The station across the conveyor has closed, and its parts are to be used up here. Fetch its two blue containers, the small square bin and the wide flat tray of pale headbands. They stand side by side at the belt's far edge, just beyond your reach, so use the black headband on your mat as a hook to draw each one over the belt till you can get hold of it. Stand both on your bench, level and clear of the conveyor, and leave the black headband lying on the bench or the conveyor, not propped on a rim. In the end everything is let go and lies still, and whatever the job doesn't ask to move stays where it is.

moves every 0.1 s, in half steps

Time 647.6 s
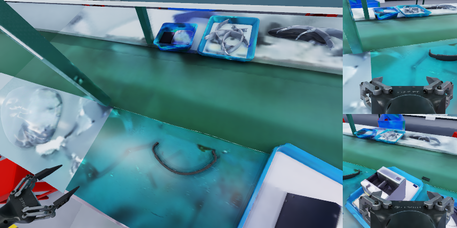C564 R596560180499559581600502500102e542522050 L408598250547559565582498442102e355547113

L509502501500506500493
L516502502501512497494
L532506504502522495489
L543510506502532495492e435484563
L551512508502538495488e425484582
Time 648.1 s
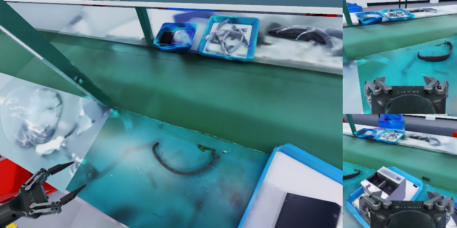C564 R596560180499559581600502500102e542522050 L417598251561556556569497427089e347546122

L550516506502538495492
L551516508501538493488
L551514508501538493492
L549514508504538494488
L549516508504538494492
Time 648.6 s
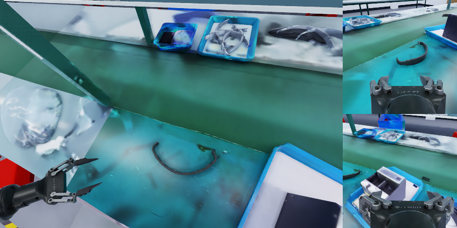C564 R596560180499559581600502500102e542522050 L431601252581550532538497408073e336547146

L549516510502538495488
L549514510502538495492
L549514510502538495489
L549516510502538495492
L549516510502538495490
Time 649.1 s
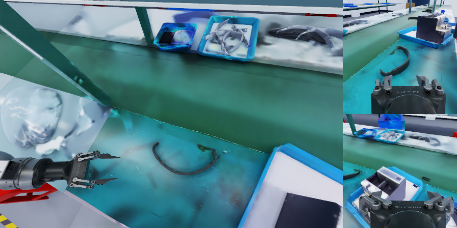C564 R596560180499559581600502500102e542522050 L446603253589545502503499400058e335550175

L551516509501538493493
L557520513501538493493
L561524516500538494500
L564524515498536494495
L559524517498530496500e575530595
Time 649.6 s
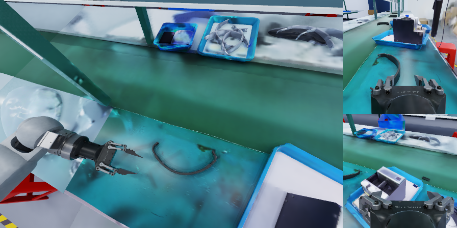C564 R596560180499559581600502500102e542522050 L461607255587539471469500405049e349562200

L545518514498522496500e552506576
L532518511499518498500
L529518508499516498500
L528512506498514496500
L520510507497512499500e525484546
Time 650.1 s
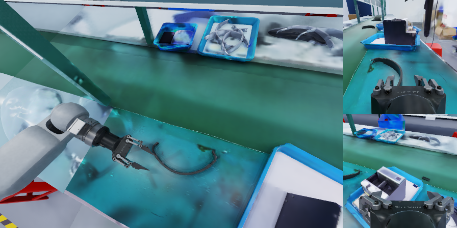C564 R596560180499559581600502500102e542522050 L470610256583536457454501411047e362564214

L517510506497510499500e514472546
L509512507501506502500
L508512503500504500500
L511506500499506498500
L512506502500506500500e510478530
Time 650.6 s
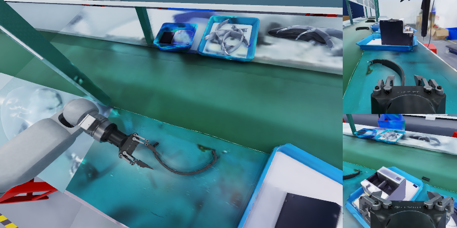C564 R596560180499559581600502500102e542522050 L474611257580535452448501414047e366562221

L510506504500506500500e508472536
L503508503
L502506499
L500504500
L500502500
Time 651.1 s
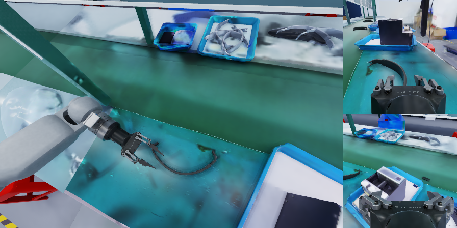C564 R596560180499559581600502500102e542522050 L475612257579535450447501415047e367558225

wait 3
L504506498
L505512496
L510524494
L512532493e508490514
L511534491e508486519
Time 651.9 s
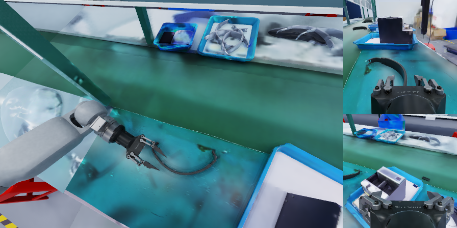C564 R596560180499559581600502500102e542522050 L477616256579534450446501416047e368559226

L503532497
L502528499
L504524500
L502518499e508492514
L502514499e504486516
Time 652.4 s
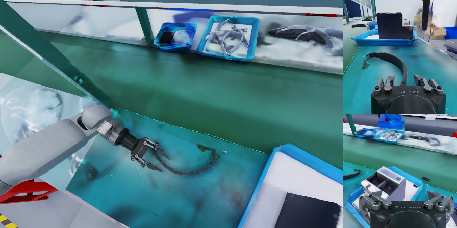C564 R596560180499559581600502500102e542522050 L478622255579535450446501416047e370558227

L498508501501502502460
L499504503500500500460
L499500503500500500463
L498502501500500500482
L498502501500500500491
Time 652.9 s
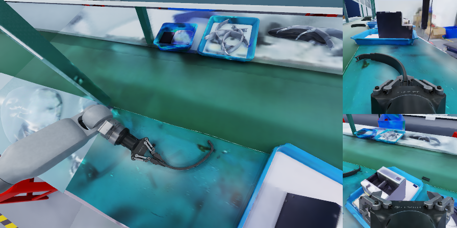C564 R596560180499559581600502500102e542522050 L478622255579535450446501416010e370557228

L498502501500500500491
L498502501500500500491
L499488503
L500474504
L505444513
L512422519
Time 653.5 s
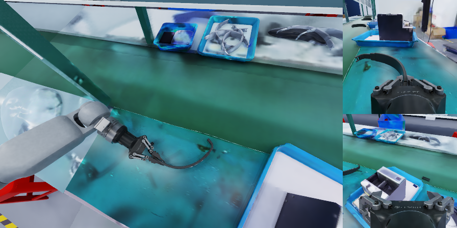C564 R596560180499559581600502500102e542522050 L478616257579535450446500416010e369555229

L513430521e491464521
L511452517e496468521
L505482507
L503492501
hold
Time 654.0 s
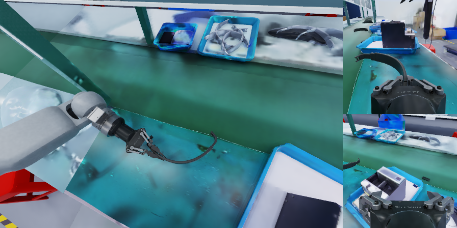C564 R596560180499559581600502500102e542522050 L480608259579535450446501416010e367550232

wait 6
L501496508496494500491
L502490516494490500491
L501484530487482499491
L504474542481474497491
L501474551480468497491e477488492
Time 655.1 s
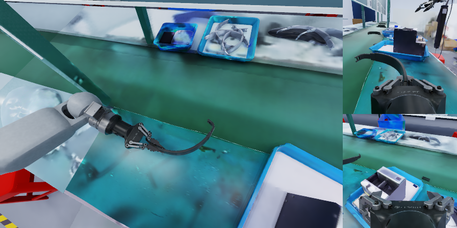C564 R596560180499559581600502500102e542522050 L481604266587528459460491409010e365549231

L502470553478468498491e475488491
L504470548478470498491
L506470547480468497491
L502470549478468498491
L504468546478470498491
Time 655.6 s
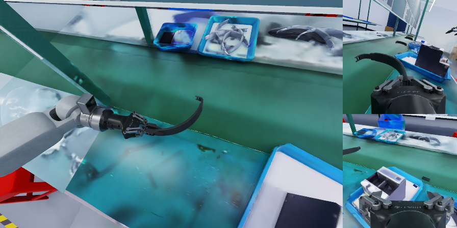C564 R596560180499559581600502500102e542522050 L482596280596521482488472405010e359547227

L506468547480470497491
L506468547479468496491
L506468547479468496491
L505468545479470496491
L506468547480470493491
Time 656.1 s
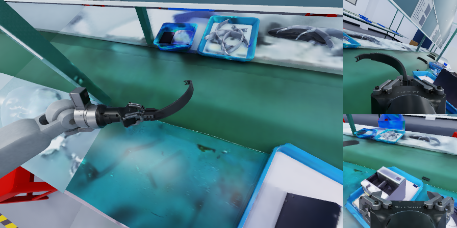C564 R596560180499559581600502500102e542522050 L483588294598516507514453413010e354547223

L506470547480470489491e495522476
L506476547481472486491e502532478
L506476552482470482491
L505476554484470481491
L507478553484470481491
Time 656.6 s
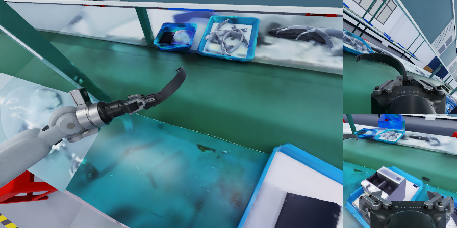C564 R596560180499559581600502500102e542522050 L484582309594506533529436428010e355553218

L507476553484470481491
L507476553484470483491
L507478553484470483491
L507474553484470481491e531544485
L507476553484470481491e537546485
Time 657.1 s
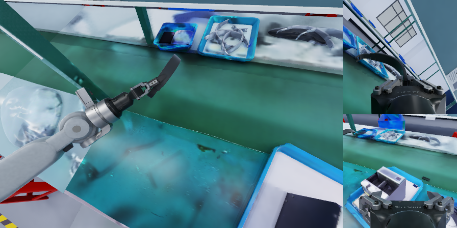C564 R596560180499559581600502500102e542522050 L486577323582499557535422449010e361562215

L503474555483470479491
L503476561485470478491
L503478566487470479491
L499484572490472480491
L495488578494474479491
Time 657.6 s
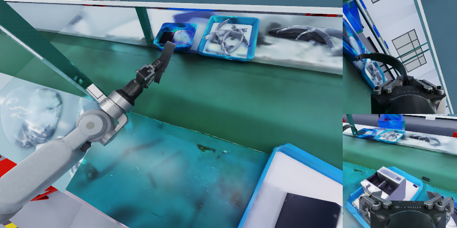C564 R596560180499559581600502500102e542522050 L487571340564494576530410467010e374571215

L494494565496480484491e565530506
L493498563496480484491e569526505
L491496573494478481491
L495496567495480483491
L494498569497480486491
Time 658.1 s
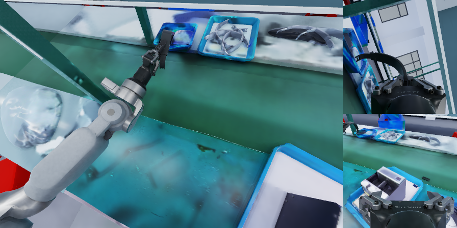C564 R596560180499559581600502500102e542522050 L486570356549488587521405476010e391575219

L495500573496480484491
L497502566497482486491
L499508556499488492491
L502512547498494496491
L503512540
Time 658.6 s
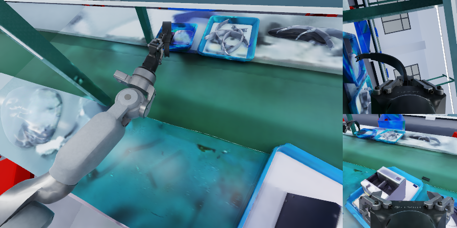C564 R596560180499559581600502500102e542522050 L487570370539486591515403479010e406573225

L502508532499496498491
L502508525
L501508519
L500506515
L503504512
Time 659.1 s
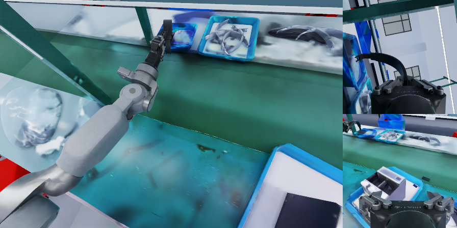C564 R596560180499559581600502500102e542522050 L488571375537486592515403479010e411570228

L505502511
L503504514
L503504514
L503504507
L501504502
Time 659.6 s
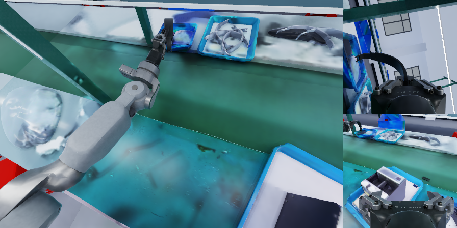C564 R596560180499559581600502500102e542522050 L489572378537486592515403479010e413568230

Le496494506
Le496494506
hold
hold
hold
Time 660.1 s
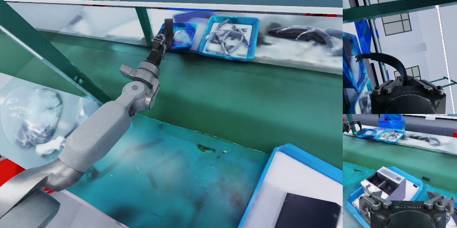C564 R596560180499559581600502500102e542522050 L489572377537486592515403479010e413568231

hold
hold
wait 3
L502502506499498498491
L505506511
L510514515499496498491
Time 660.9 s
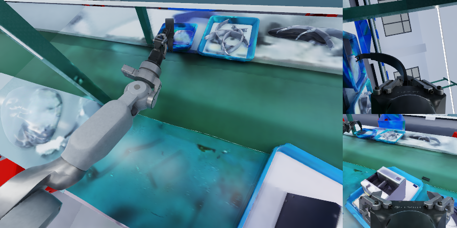C564 R596560180499559581600502500102e542522050 L490572379536485592514403479010e415567232

L510524520498494501491
L507532512
L502532504
L495532493
L497528486
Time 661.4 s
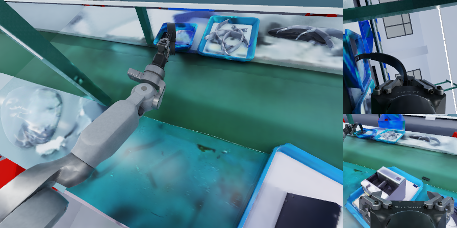C564 R596560180499559581600502500102e542522050 L491578380534486593515403480010e419565232

L491518473
L486512465
L477510449496500500491e426538467
L472508436494502500491e411540461
L486502450
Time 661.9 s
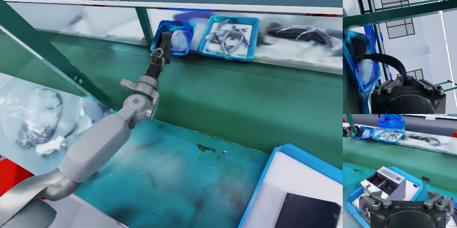C564 R596560180499559581600502500102e542522050 L485580370534488593515403482010e406573225

L490500448496504500491
L478504440494502500491
L476508447
L480506445496502500490
L474506437494502500491
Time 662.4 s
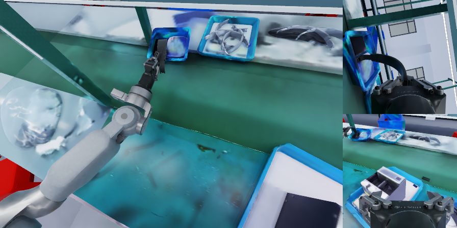C564 R596560180499559581600502500102e542522050 L480579357536491593515402484010e393577217

L471508438
L474510437
L475510433e458518444
L474510431e459518441
L471510430
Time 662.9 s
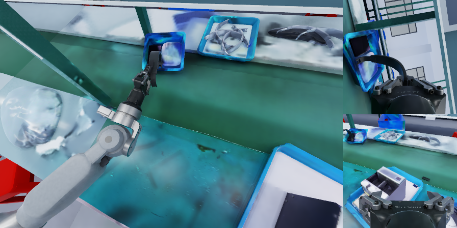C564 R596560180499559581600502500102e542522050 L473580341536492593515402485010e381580205

L470508430
L470508432
L472508431
L471506430e466508432
L471506430e471508428
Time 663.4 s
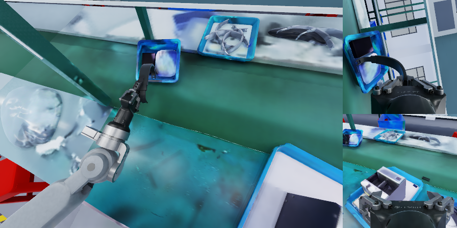C564 R596560180499559581600502500102e542522050 L465580325536492593516402485010e370581192

L471506430
L471506430
L472506431
L472506431e474496426
L470504430e480496418
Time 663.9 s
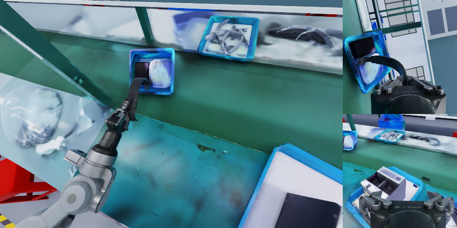C564 R596560180499559581600502500102e542522050 L457580308536492593516402485010e361579176

L470506430
L472506436
L477504443
L480502452e492490438
L484494466e503496445
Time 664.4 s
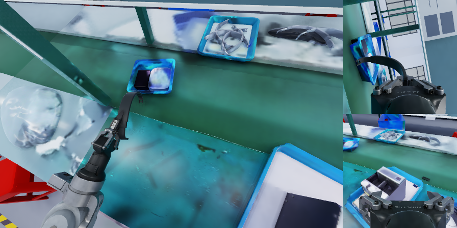C564 R596560180499559581600502500102e542522050 L451581294536493593516402486010e356575162

L485498474
L488496477
L492498480
L491498484
L493496488e506500472
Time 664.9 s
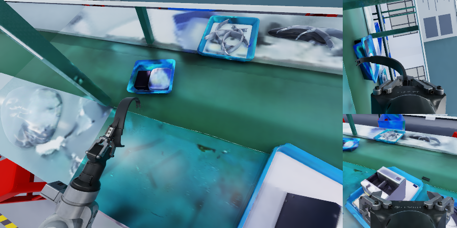C564 R596560180499559581600502500102e542522050 L449581289536493593516402486010e355574155

L494496490e510502470
L493498488
L493498488
L495498489
L496498495
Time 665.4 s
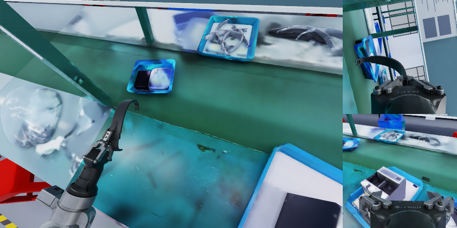C564 R596560180499559581600502500102e542522050 L448581286536493593515402487010e356573152

hold
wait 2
L510490509
L520480518500502500491
L543460537500506500491
L561450549499508503491
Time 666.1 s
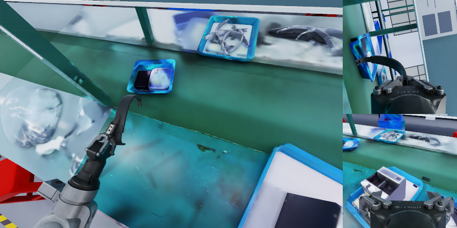C564 R596560180499559581600502500102e542522050 L453577291538494592516402487010e358576157

L563444548501508502491e537534560
L556454542500506500491e540530551
L549464541498504501491
L531478524
L536488524500504500491
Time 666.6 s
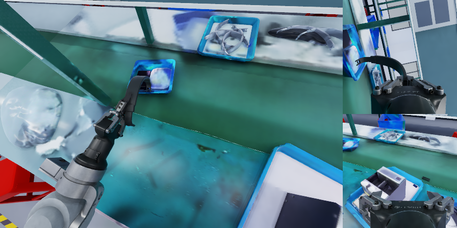C564 R596560180499559581600502500102e542522050 L465567301542495591517402487010e366582170

L551494535498506501491
L557486546498506501491
L557494544499506503491
L558504543499508503491
L559508545497508503491e555516545
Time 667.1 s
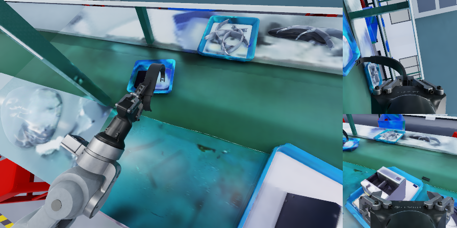C564 R596560180499559581600502500102e542522050 L479565311547496588517402486010e375585183

L538508530e540512525
L536504531498502501491
L548508539498504501491
L561504544498508501491
L537508528
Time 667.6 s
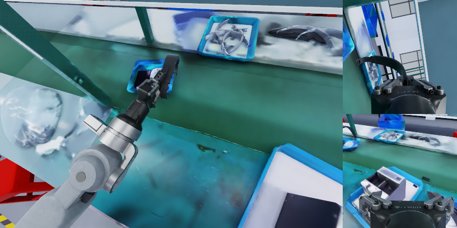C564 R596560180499559581600502500102e542522050 L490565320551497586517402487010e386587193

L537506528499504503491
L551506535497506503491
L562502546497506503491
L536506531
L539510527498504501491
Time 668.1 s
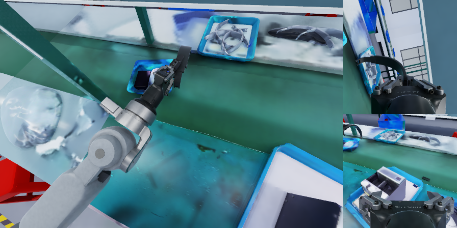C564 R596560180499559581600502500102e542522050 L501566328554499584518402487010e395586202

L551510535499506503491
L561504544499508503491
L535506529
L536508531496504502491
L552508537496506502491e530474548
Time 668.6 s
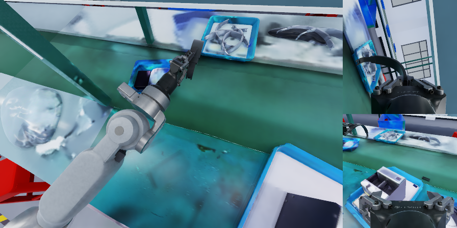C564 R596560180499559581600502500102e542522050 L513566337558501581518402488010e403582211

L563502544499506503491e537466560
L535508529
L537512528499504503491
L550508538498506501491
L560502547496506502491
